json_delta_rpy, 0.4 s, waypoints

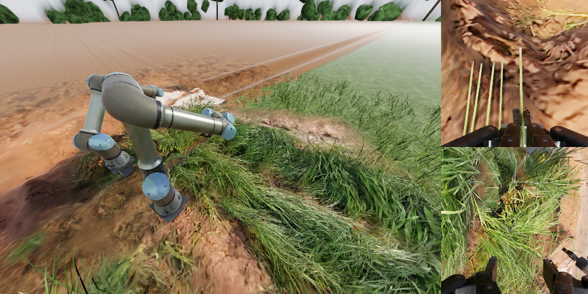R 461 -144 358, -9 79 -60, -9 59 80, 55. L 557 713 173, -42 20 -88, 42 91 0, 4. Camera -82 -706 969, 58 39 -71, 55 -83 0

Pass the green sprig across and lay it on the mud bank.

{"right": {"position": {"x": 0.0, "y": -0.2, "z": 0.0}, "rotation": {"roll": 0.0, "pitch": 0.0, "yaw": 0.1}}, "left": {"position": {"x": -2.2, "y": 4.1, "z": -5.7}, "rotation": {"roll": 0.5, "pitch": 1.0, "yaw": -0.3}, "grip": 0.00}}
